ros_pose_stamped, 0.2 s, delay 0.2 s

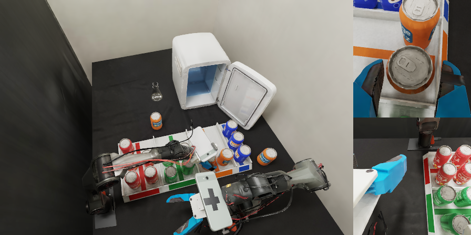R -73 -14 267, -14 81 -57, 98 19 2, 88. L 200 -200 98, 23 -58 -78, -93 -36 0, 67. Camera -131 -11 971, 56 -2 -83, -1 -100 2
right_pose: {position: {x: -0.0726, y: -0.0138, z: 0.2672}, orientation: {x: -0.562, y: -0.685, z: -0.302, w: 0.352}}
right_gripper: {position: 0.0882}
left_pose: {position: {x: 0.1999, y: -0.1995, z: 0.0982}, orientation: {x: 0.777, y: -0.535, z: 0.274, w: 0.186}}
left_gripper: {position: 0.0670}

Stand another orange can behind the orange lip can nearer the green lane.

right_pose: {position: {x: -0.0728, y: -0.0137, z: 0.2672}, orientation: {x: -0.562, y: -0.685, z: -0.302, w: 0.353}}
right_gripper: {position: 0.0887}
left_pose: {position: {x: 0.1879, y: -0.1732, z: 0.0950}, orientation: {x: 0.786, y: -0.542, z: 0.246, w: 0.169}}
left_gripper: {position: 0.0651}
